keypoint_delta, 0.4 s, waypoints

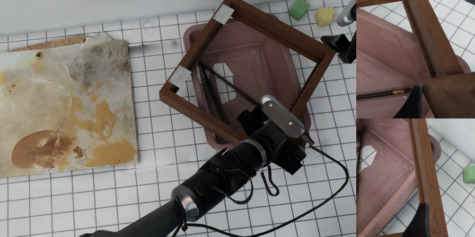R 311 725 426, -42 75 51, 64 -15 75, 67. L 212 800 240, 61 61 51, 65 -3 -76, 76. Camera 953, 0 95 31, 100 0 0

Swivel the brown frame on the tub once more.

R500499500497501497503499504 L500504502492502509506500493
